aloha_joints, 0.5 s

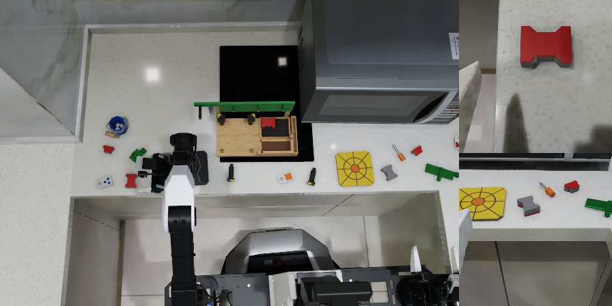R joints 0 -1 0 4 -3 2, 116 -330 174, 100 -4 -5, -4 -100 -4, 101. L joints 0 135 -80 32 51 -84, 375 478 61, 4 81 -58, 100 -6 -1, 88. Camera 59 219 1336, 28 -1 -96, -3 -100 0
[0.001, 2.364, -1.394, 0.559, 0.891, -1.467, 0.87, 0.004, -0.011, -0.003, 0.078, -0.046, 0.041, 1.00]

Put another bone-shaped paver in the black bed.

[0.057, 2.393, -1.359, 0.463, 0.900, -1.433, 0.88, 0.004, -0.011, -0.003, 0.078, -0.046, 0.041, 1.00]
